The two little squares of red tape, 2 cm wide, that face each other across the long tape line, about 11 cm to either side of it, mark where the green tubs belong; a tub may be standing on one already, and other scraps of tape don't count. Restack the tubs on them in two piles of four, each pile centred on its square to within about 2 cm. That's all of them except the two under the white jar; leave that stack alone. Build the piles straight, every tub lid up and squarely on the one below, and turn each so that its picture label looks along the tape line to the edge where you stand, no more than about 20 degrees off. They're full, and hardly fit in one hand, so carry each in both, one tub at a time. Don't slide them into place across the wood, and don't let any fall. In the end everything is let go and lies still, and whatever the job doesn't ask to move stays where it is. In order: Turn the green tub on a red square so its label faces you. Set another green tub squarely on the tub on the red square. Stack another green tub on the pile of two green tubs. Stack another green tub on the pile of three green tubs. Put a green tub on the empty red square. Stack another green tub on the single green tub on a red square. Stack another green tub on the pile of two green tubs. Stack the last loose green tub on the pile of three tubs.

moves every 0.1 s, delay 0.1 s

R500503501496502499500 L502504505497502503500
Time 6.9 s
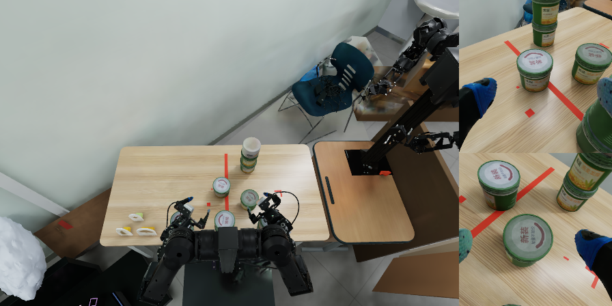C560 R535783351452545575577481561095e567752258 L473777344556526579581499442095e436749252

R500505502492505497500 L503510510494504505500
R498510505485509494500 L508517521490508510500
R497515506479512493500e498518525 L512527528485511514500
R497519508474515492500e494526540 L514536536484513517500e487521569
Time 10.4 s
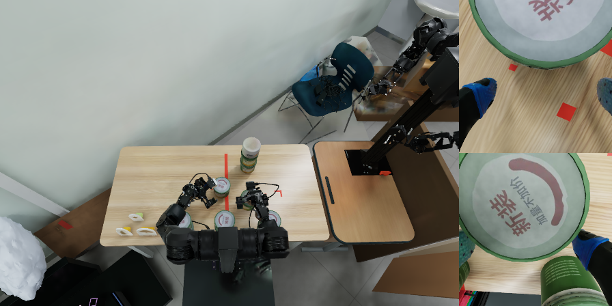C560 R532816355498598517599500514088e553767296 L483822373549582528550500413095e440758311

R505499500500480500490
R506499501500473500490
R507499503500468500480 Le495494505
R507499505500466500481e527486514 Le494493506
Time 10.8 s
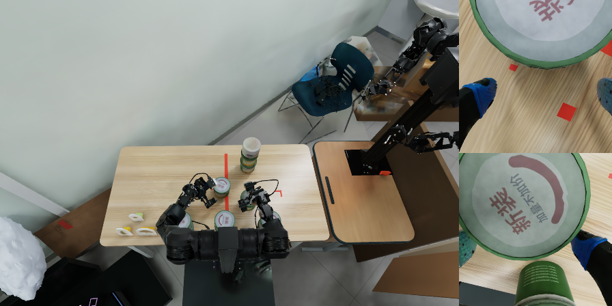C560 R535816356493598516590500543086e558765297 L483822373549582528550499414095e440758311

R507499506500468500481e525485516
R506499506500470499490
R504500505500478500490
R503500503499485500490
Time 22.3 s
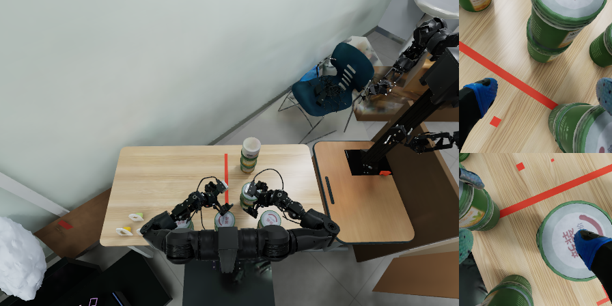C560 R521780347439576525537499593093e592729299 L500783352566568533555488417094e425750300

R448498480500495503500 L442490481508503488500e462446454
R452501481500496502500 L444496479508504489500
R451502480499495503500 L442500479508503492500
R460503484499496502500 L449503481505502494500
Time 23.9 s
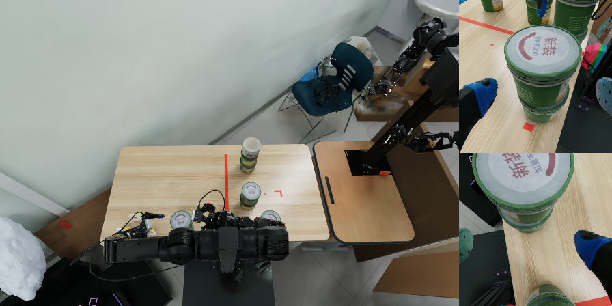C560 R464791322430570512517500599093e553763309 L435785318586534539542498409094e409719282

R497501500 L496501500
hold
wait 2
R493504501 L505502504
R487509502 L512504506
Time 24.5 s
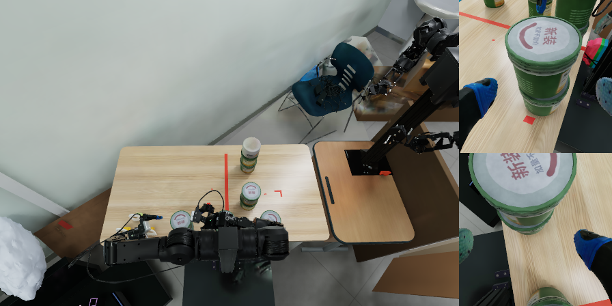C560 R462792322430570512517500599093e551764308 L434787318585535539542499409094e409721281

R479515503 L521507509
R475519504e472507491 L527507513
R480517503e476506489 L523505512
R486513502 L517503510
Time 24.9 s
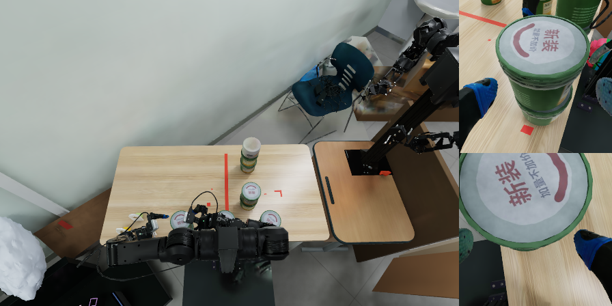C560 R454797323429570511515499599093e544766307 L441791321585536539542499409094e409722281

R494507504500501499468 L508501506502500499472
R498502503500500500468 L504498504502500499472
R499500501499500500477 L501499502501500500481
R499500500499500500477 L501499502500500500481
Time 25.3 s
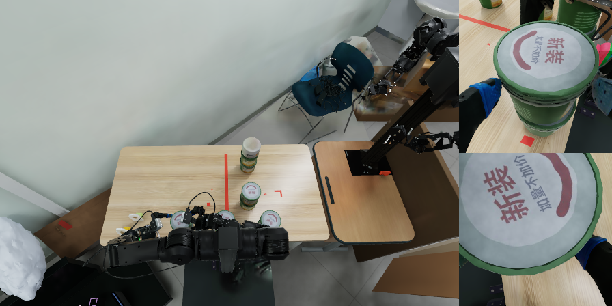C560 R451800324430570512516499599085e541766305 L444791322585535540543499410086e409724281

R499500500499500500477 L501498502501500500481
L501498501
L501499501
R500493500 L501492501
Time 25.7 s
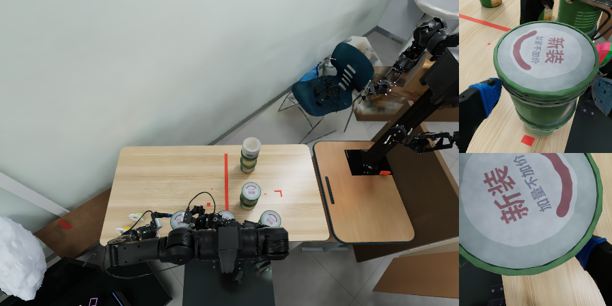C560 R451800324430570512516499599085e541766305 L444791322585536540543499410086e409723281

R500485500 L501484501
R499480500 L501478501
R498476502 L500475503
R498483502e497501498 L500483503
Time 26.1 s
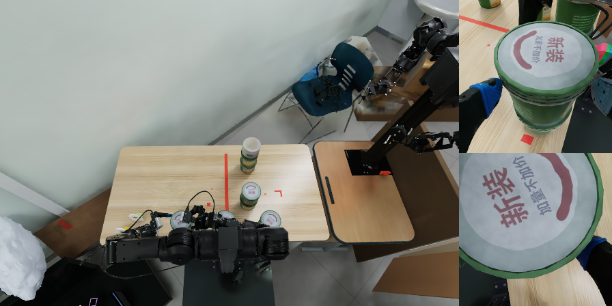C560 R452796323431572511516501599085e540766306 L444787322584538539542500409085e409718282

R498491502e498501496 L501491503501499497490
R499495501 L500495502
R499496501 L500495502
R499496502 L500495502
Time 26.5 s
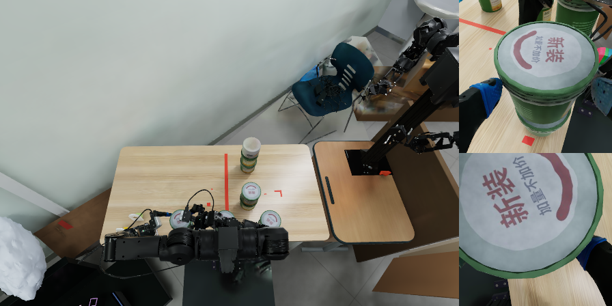C560 R452794323431572511516500599085e540766305 L444785322584537539542500409085e408715284

R498496502 L500495503
R499496502 L500496502
R499497501 L500497502
R499498501 L500498502
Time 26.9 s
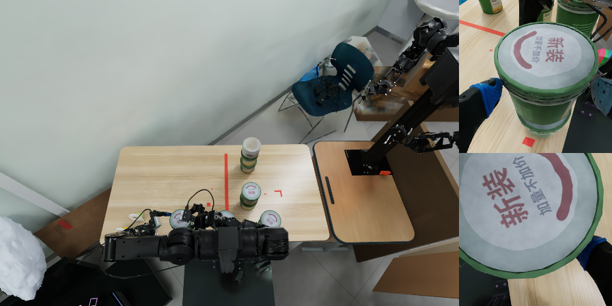C560 R452793324431571511516500599085e540766305 L444784322585536539542500409085e408715284

L501498502
L500498501
L500499501
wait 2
R504496504 L505495505
R509492508 L510492510
R522488519501501500490 L522487520500502500490
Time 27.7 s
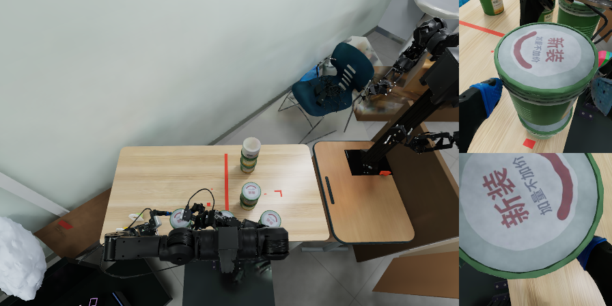C560 R452792325431571511517501599085e541766306 L445783323585536540543500410084e408714284

R531486527 L531485527
R533484528 L533483529
R531485525502500500490 L532484525
R526489519 L526488520501501500490
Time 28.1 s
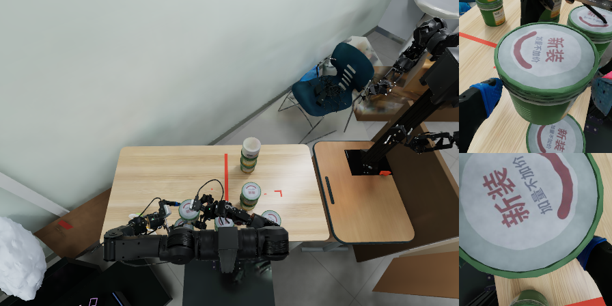C560 R463787335430571512519501598085e548764309 L456778333585536538541499409084e408714284

R522491515 L522490516
R521491514501500499490 L521491515501501499490
R522491514 L521490516
R529487519501501499490 L529486521502502499490
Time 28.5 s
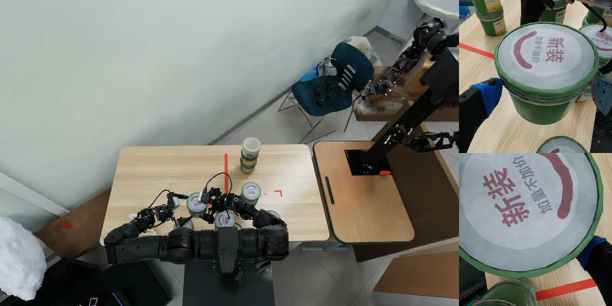C560 R472783341431571513520501598085e555762311 L464774340585536537540499408084e409719283

R537484523 L537483525501502500490
R547479526502503500490 L548478528502504500490
R554478526502505500490 L554476528503506500490
R559478521503506500490 L559477524503508499490
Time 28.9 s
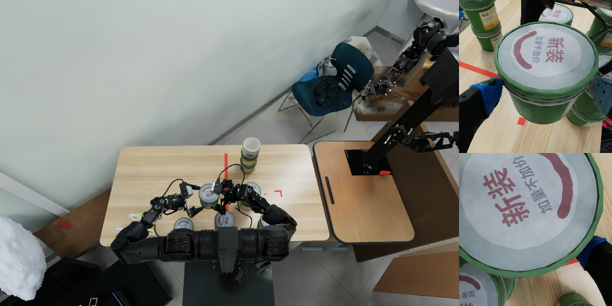C560 R487778351431571516525502597085e565757312 L479768350587537533536498407084e412733286

R561480516502508499490 L561478520502509499490
R563484511501508499490 L564483515502509499490e531523549
R564487508501508499490 L565487512501509500490e535516550
R561493505501508500490 L562493509501509501490
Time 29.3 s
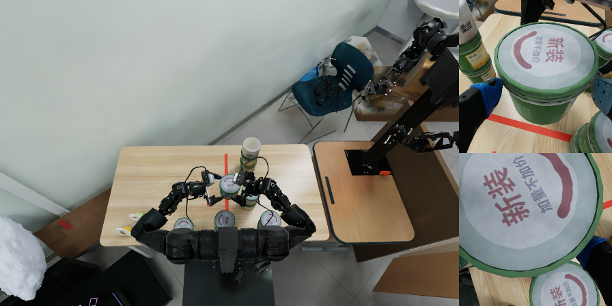C560 R511770358434571525536501593085e579748306 L504761358591535523525499403084e423747303

R557498505501508500490 L558497508501509500490
R544506502500506499490 L545506506500506500490
R533511501499504499490 L534510504500504501490
R518514500e506489492 L519514502e512498511
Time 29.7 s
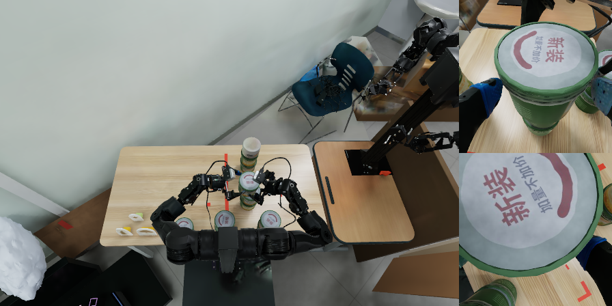C560 R532771361437571533546500589085e589739296 L525762362593535513514500401084e436751317

R508516499e504493496 L509515501e503496507
R502515498 L503515500
R501513499 L502513501
R501509498499500500514 L502508501500500500514
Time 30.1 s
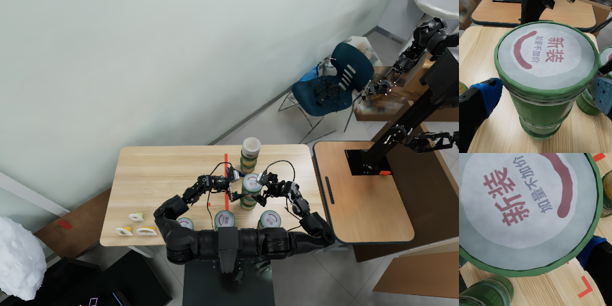C560 R534776361438571533546499589085e590737295 L527767362593535513513500401084e438751319

R501504498499500500510 L502503500500500500511e498493505
R501502498499500500508e504492501 L502502500500500501508e498493506
R503503498e504492501 L497512500501500506500
R505504498499499497500 L497513500501500506500
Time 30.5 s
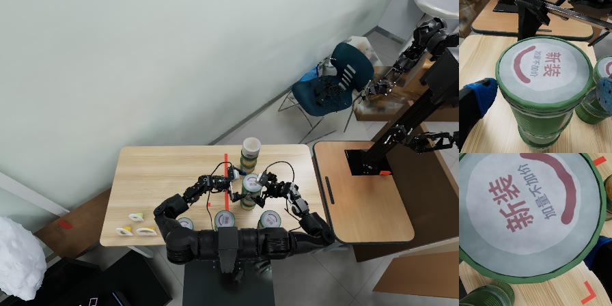C560 R533776361436569534547500588093e590737295 L528764362595530512513499401094e438749320

R504503498 L497513500501500506500
R504503498 L498509501500500504500
R503502499 L499505501
R502501500 L499504500
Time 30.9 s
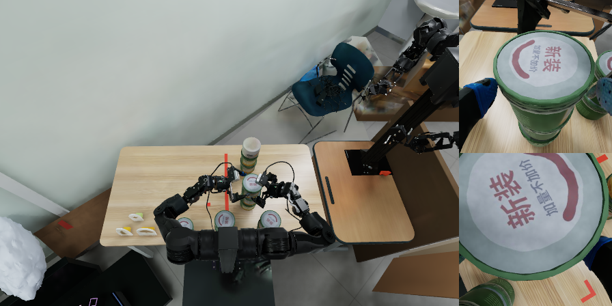C560 R533777361436570533546500589094e590737295 L528766362594533512513500401094e438749320

L499502500
hold
hold
R505496497 L494499499
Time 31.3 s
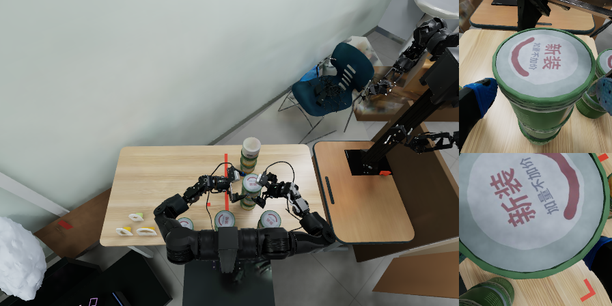C560 R534777361437570532546500589094e590736294 L528767362593534512512500401094e437749320

R509491495 L487496499
R514492490499503502500 L478496493500498499500
R516494485498505503500 L474497487500496498500
R515500483497505502500 L475501482499496498500e472490481
